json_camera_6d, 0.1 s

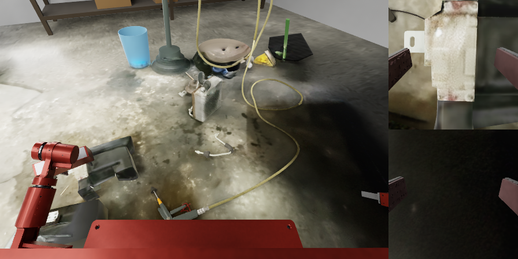R 733 261 736, 3 17 99, 100 4 -3, 94. L -487 162 780, -23 34 91, 87 -35 35, 88. Base. Camera 815, 0 -69 -73
{"right": {"position": [0.733, 0.261, 0.736], "rotation": [0.044, -0.985, 0.166, 0.999, 0.039, -0.033], "gripper": 0.094}, "left": {"position": [-0.487, 0.162, 0.780], "rotation": [-0.441, -0.870, 0.219, 0.868, -0.353, 0.348], "gripper": 0.088}, "base": [0.000, 0.000, 0.000]}

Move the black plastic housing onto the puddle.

{"right": {"position": [0.733, 0.261, 0.736], "rotation": [0.043, -0.985, 0.165, 0.999, 0.038, -0.034], "gripper": 0.094}, "left": {"position": [-0.487, 0.162, 0.780], "rotation": [-0.441, -0.871, 0.217, 0.869, -0.353, 0.347], "gripper": 0.087}, "base": [0.000, 0.000, 0.001]}
